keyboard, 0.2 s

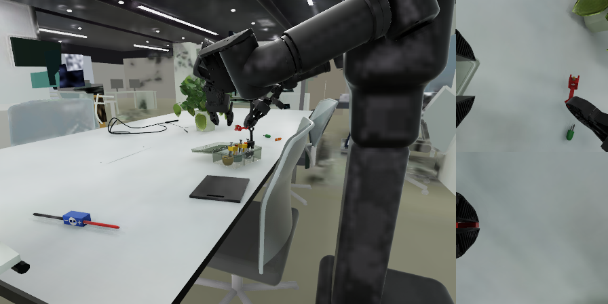R 96 227 1271, -57 81 -9, -71 -55 -44, 6. L -21 168 1025, 12 72 68, 98 4 -22, 39. Camera 297, 0 28 96, 100 1 0

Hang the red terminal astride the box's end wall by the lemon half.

R> a5 r4 s10 k5 e5 j1 x6 L> d5 f5 w26 i5 q3 l2
